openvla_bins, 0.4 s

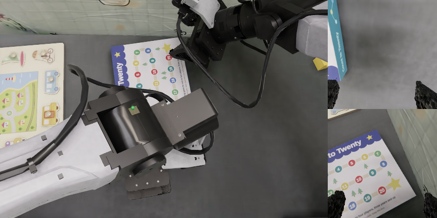R 36 -143 566, -71 1 71, 33 -88 34, 80. L -32 94 515, -1 29 96, 17 94 -28, 79. Camera 620, 0 -29 -96

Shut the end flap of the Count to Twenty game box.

128 128 128 128 128 128 218 128 129 128 128 128 128 217
